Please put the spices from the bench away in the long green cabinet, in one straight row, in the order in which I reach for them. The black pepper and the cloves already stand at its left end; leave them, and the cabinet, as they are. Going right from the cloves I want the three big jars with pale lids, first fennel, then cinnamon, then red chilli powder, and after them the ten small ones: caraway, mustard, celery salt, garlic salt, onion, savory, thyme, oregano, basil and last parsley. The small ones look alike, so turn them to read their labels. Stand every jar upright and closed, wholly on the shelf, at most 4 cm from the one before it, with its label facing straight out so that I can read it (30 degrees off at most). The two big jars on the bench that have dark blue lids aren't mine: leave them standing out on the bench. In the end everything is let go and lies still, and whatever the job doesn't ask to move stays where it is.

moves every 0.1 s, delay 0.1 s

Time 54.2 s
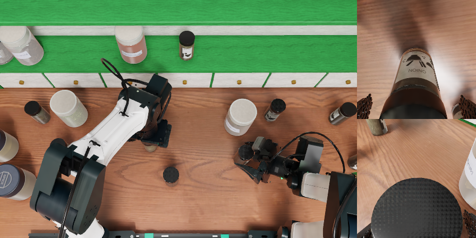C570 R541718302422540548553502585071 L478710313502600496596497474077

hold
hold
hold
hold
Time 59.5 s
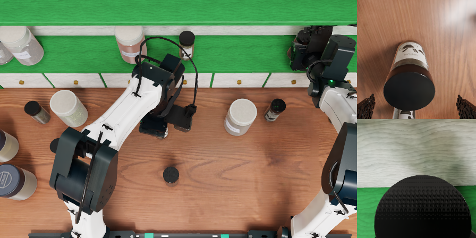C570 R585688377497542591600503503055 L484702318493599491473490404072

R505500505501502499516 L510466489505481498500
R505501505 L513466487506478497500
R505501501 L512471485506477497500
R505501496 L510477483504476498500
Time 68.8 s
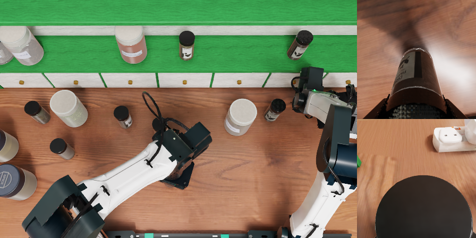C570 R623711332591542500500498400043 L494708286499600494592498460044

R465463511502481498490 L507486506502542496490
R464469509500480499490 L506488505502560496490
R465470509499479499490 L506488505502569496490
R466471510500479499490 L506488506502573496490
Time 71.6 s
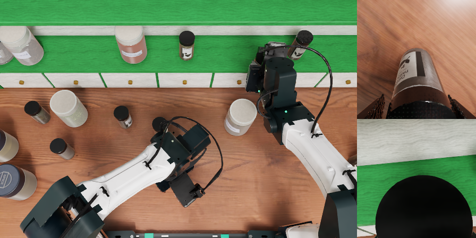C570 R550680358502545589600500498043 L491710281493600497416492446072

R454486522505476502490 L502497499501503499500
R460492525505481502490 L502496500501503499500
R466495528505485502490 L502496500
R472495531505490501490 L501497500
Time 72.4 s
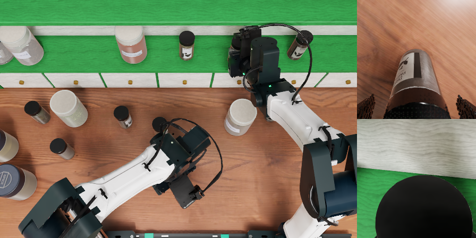C570 R538687373484546587598501517043 L491710281493600498414493449072

R482486522506496502500
R483491516505496501500
R484492511505496501500
R485493509505496501500
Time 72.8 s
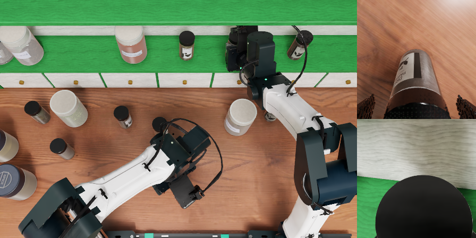C570 R536688378484545588598501518043 L491710281493600498414493449072

R486493506504496501500
R489494504503496501500
R492496503503497501500
R494498502503497501500
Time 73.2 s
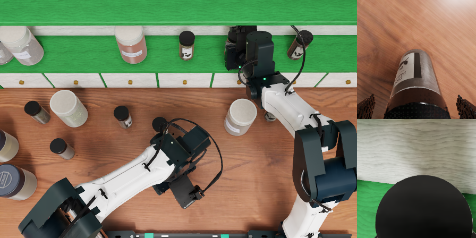C570 R536688379483544588598501518043 L491710281494600498414493449072

R497500501502497501500
R496500499501496501500
R495500498501496501529
R495500498501497501529
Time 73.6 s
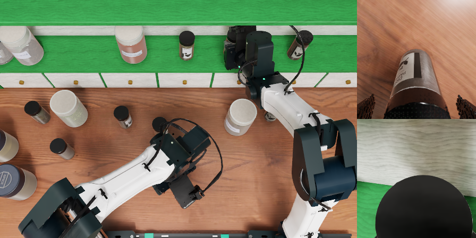C570 R535688379482543589598501520055 L491710281494600498414493449072

R496500499501498500517
R497501498
R497501499
R497502498
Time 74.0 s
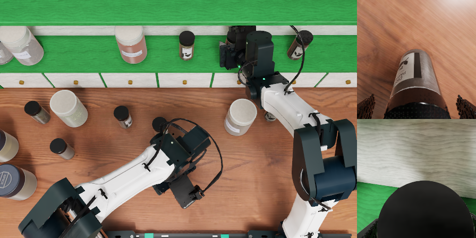C570 R535688380481542589598501520071 L491710281494600498414493449072

R498502498
R498501498
hold
hold
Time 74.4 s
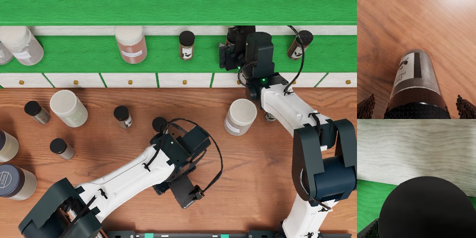C570 R535688379481542589598501521071 L491710281494600498414493449072

hold
R500499496 L500493501
R501499491 L500487501
R504496482 L500473503500499499500
R506488476 L502460507501497498500
R504477481504500501500 L504464509502497497500
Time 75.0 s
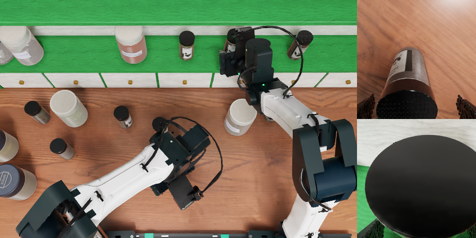C570 R536694373481547586598501521071 L490703279491600496414490449072

R504470480506498502500 L499472514500491495500
R504473475505497501500 L490480516498485495500
R502479468503494501500 L486484517496481494500
R500480467503491501500 L487485516496479493500
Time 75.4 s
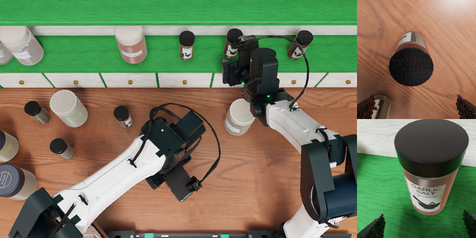C570 R536690365478545587597501524071 L486696284494600495421493440072

R497482467502489501500 L488488516495478492500
R495485467502487500500 L488490515495478492500
R493488466502485500500 L488491515496478491500
R492491465501485500500 L488491515496478491500
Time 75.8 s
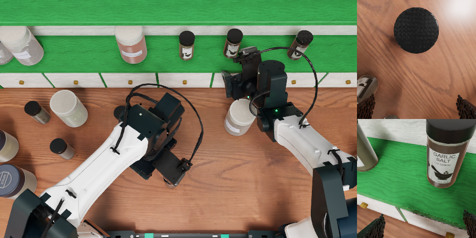C570 R535689354467545583593502536071 L481694290501600491436494424072

R491492465501484500500 L488491515496478491500
R489491465502483500500 L488492516496478490500
R489491465502483500500 L488492516497478490500
R489492465502483501500 L488492516497478490500
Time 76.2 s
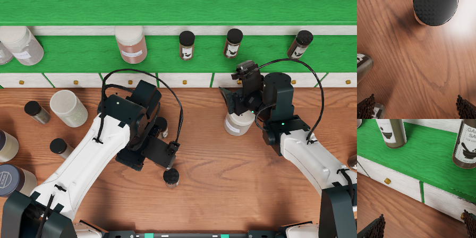C570 R531690342454546576586502551071 L475693295509599489455494411072

R489493465502483501500 L489492517498478490500
R489494465502483501500 L489492518499478490500
R489495464502483501500 L488492519499478490500
R489495464503483501500 L488492520500478489500
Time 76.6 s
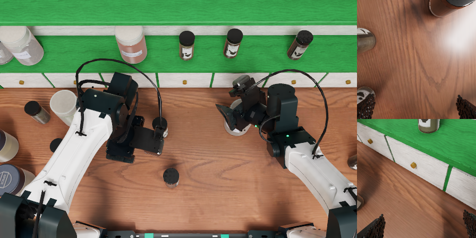C570 R528691331442547566576503565071 L469692299517598490475494403072

R489496464503483501500 L488492522501478489500
R489496464503483501500 L488492522501478489500
R489498465503482501500 L487493521501478489500
R489499465503482502500 L487493522501478489500
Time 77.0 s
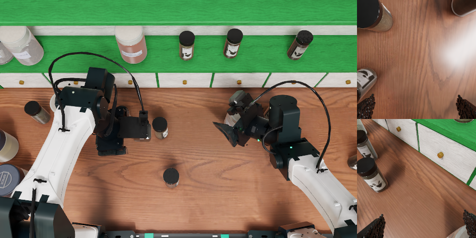C570 R525692320431547556564503576071 L464691305526596496497497400072

R489501464503482502500 L486493522501478489500
R489503464503482502500 L486494523502478489500
R489504464504482503500 L486495524502478489500
R489506464504481503500 L486496523502478489500
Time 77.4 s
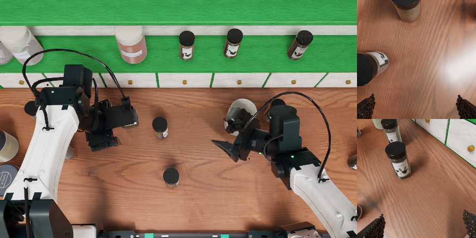C570 R522695309423546544551503586071 L457689312533594506519500402072

R489507464503481503500 L486498522501478488500
R489507465503481503500 L486501522501478488500
R488508465503481503500 L490509522501479489500
R487509464503481504500 L494517520500481489500
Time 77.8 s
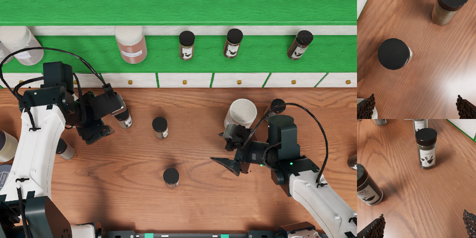C570 R520700299416544531536503593071 L452687321536591522540506408072

R486511464503481504500 L502527512496486490500
R486513466502481503500 L507531506493491491500
R489507476502486503500 L508525501493494493500
R487506481502488503500 L507518498494496494500
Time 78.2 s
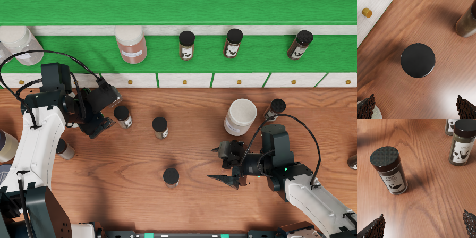C570 R517705290411543516520503598071 L451693326538589526550504414072

R486505484501490503500 L506512497495498495500
R486508483499491502500 L506510498496499495500
R490506486498493501500 L506510498496499496500
R490504490498495501500 L506510498496499496500
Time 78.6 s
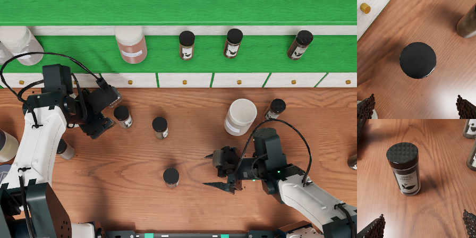C570 R513708286410542509511501599071 L451693326538589526552503414072

R490502494499497501500 L505509498496500497500
R490503495 L504505499498500498500
R491504496497499500500 L503502500
R492505497496500499500
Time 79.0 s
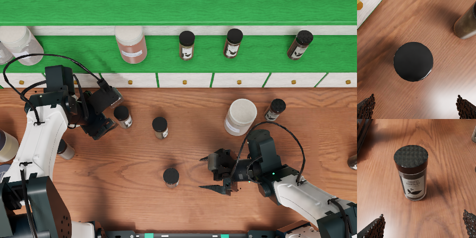C570 R510708285408540507507499600071 L452696325540588524552499415072

R492506498496500499500
R494505498497501499500
R497504498496501499500
R498502498497501499500
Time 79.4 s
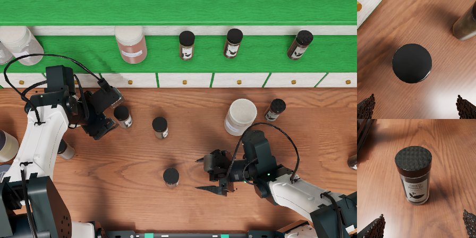C570 R508709284408540506506500600071 L452696325541588524552499415072

R499501499497501499500
hold
hold
R496502499 L500502501
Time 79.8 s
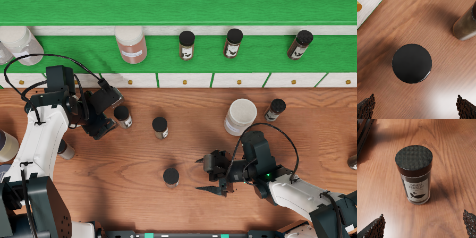C570 R508710284409540506507501600071 L453696325541588524552499415072

R492503499 L501504502
R485506499 L504510505
R479509499 L506516507
R476513498496503498500 L508521508
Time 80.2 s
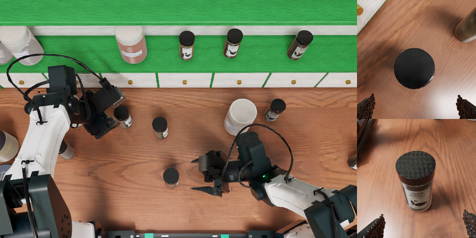C570 R502710284408539504504499600071 L454698327541588525551500414072

R477515499495504497500 L508522507
R485512501495504497500 L504516504
R487510504497504497500 L503514502
R485506507499504499500 L502513503
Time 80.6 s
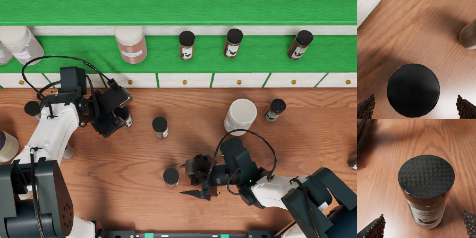C570 R496715282409541504505503600071 L457703330542588524551499414072

R484504507500503500500 L502514503
R485502509 L501513502
R486499510 L500511502
R486498511 L499509502
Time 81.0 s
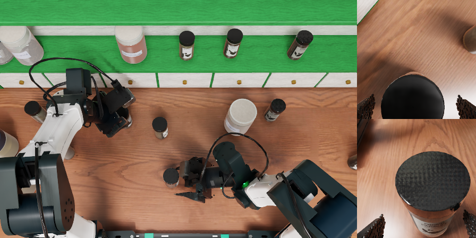C570 R493718281409542504506505600071 L459707331542587524551499414072

R486498510 L499509501
R486498510 L499509501
R486498509 L499509501
R489496509 L498507501
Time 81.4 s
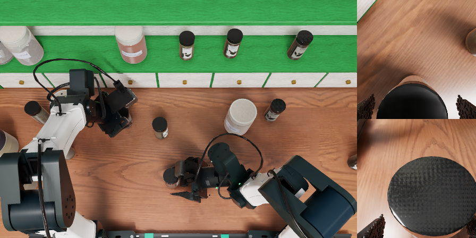C570 R490719281410543504507505600071 L460709331542587524551499414072

R492495509 L497505500
R493494509503501501500 L496503500
R493494509503501501500 L496503500
R494494509503501501500 L496503500
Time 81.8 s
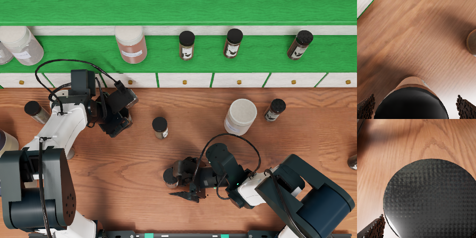C570 R490719282410543505507505600071 L460709331542588524551498414072

R494494508 L496503500
R496495506 L497502500
R497497503 L498502500
R499498502
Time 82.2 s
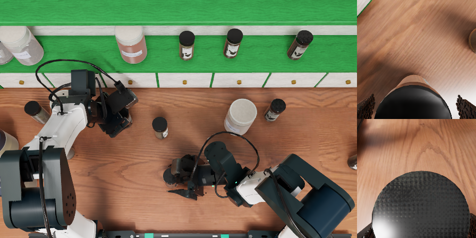C570 R489718283410542506508503600071 L459710331541588524552499415072

R499498501
hold
hold
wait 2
R500499500500500501460 L500500500500501499460
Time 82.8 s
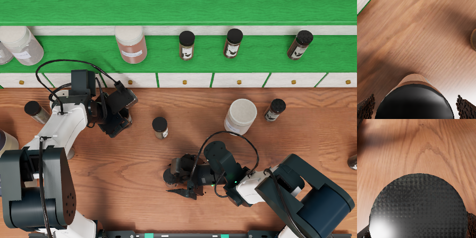C570 R488718284410542506508503600071 L459710331540589524552499415072

R500499500500500501460 L500500500500501499460
R500499500500500501481 L500499500500501499481
R500499500500500501490 L500499500500500499490
R500499500500500500490 L500499500500500499490
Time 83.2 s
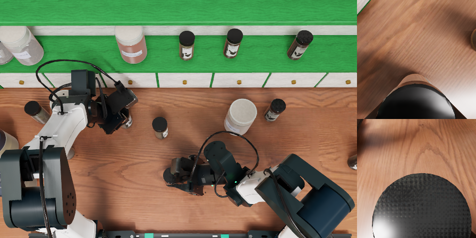C570 R488718284409542506508503600042 L459710331540588524552499415043

R501500500499500500490 L500499500500500499490
R501492500 L500492503
R501484500 L501484505
R511472507501502501490 L505473509
